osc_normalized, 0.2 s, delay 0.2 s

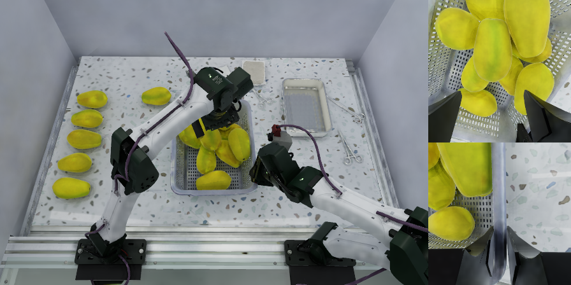R 221 -119 96, 65 26 -71, 2 -94 -33, 14. L 326 9 180, 38 15 -91, 43 -90 3, 77. Camera -159 7 962, 49 0 -87, 1 -100 0

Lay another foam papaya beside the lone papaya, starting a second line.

[0.000, 0.000, 0.000, 0.000, 0.000, 0.000, 1.00, 0.014, -0.006, -0.097, -0.012, -0.020, -0.030, -0.95]
